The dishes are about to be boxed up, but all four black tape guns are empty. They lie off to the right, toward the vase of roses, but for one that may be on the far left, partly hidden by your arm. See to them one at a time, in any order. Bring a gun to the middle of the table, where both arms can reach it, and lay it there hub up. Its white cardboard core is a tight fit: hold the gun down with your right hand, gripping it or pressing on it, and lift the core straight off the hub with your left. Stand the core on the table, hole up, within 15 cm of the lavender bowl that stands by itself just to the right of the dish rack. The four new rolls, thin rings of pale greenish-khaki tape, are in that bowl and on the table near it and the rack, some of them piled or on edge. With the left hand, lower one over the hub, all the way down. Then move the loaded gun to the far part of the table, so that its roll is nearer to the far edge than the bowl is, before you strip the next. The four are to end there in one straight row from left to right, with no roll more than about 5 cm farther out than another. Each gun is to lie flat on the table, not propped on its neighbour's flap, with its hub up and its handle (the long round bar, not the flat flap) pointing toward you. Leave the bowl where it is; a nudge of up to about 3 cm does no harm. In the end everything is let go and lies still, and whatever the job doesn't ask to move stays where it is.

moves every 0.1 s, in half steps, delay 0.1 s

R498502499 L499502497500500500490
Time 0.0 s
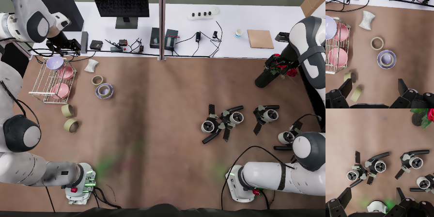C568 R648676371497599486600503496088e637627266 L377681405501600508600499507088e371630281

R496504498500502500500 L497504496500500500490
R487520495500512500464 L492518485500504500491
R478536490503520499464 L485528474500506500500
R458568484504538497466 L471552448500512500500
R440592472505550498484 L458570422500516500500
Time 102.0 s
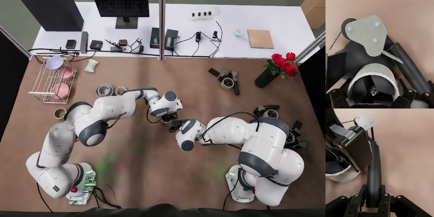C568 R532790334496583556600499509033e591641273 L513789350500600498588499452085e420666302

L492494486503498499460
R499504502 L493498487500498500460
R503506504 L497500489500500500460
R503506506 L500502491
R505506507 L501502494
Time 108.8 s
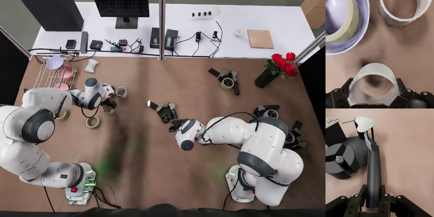C568 R531791334496583556600499509033e591642273 L402785369501600497598498480083e378636292

L498512545504508500490
L498512542504508502490
L496512541502508501490
L496512541502506501490
L498512538502506501490
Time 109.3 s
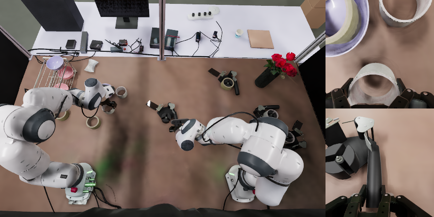C568 R531791334496583556600499509033e591642273 L402786370501600498598499479083e378636293

L499512531
L501508519
L501504510
hold
L499494497
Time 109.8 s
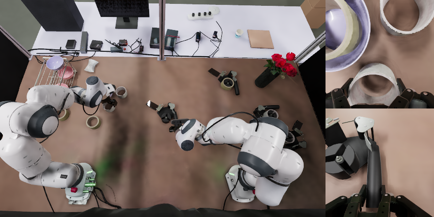C568 R531791334496583556600499509033e591642273 L402788375500600499597499477083e378639297

L498492495
L498492495
L498492495
L498492495
L498492495
L498492495
L498492495
L498492495
L498494492
L499498490
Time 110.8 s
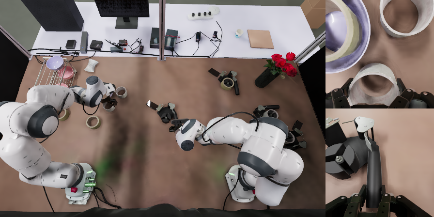C568 R531791334496583556600499509033e591642273 L402787376501600499597499477083e378638297

L499500490
L498500492
L500500496
hold
hold
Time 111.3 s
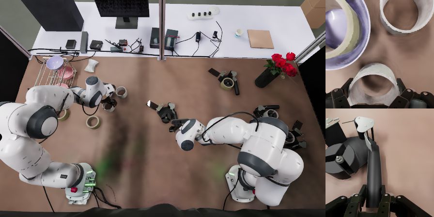C568 R531791334496583556600499509033e591642273 L402787374500600499597499477083e378638296

hold
R500500500500500500514 L500502500
R500500500500500500510 L500504500
R500500500500500500510 L500508500
L500514500
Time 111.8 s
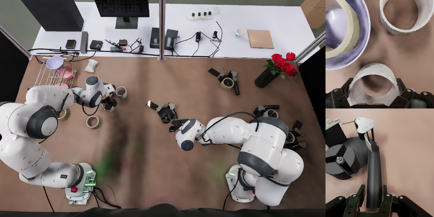C568 R531790334495583556600500509041e591642273 L402787374500600499597499477083e378638296

R503506499 L501514503
R506510497 L501516503
R506512497 L502514505501500498514
R505510498 L502514505501500498505
R503508499 L502514505501500498505
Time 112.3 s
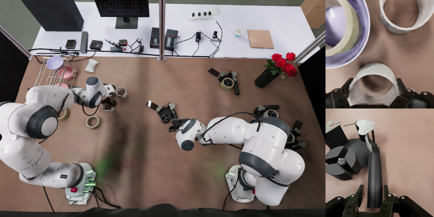C568 R531790334495583556600500509042e592641273 L402788374500600498597499477084e378638296

R500506500 L501512507
R499506502 L502512508
R499506502 L502512508
R499506502 L502512508
R499506502 L501512507
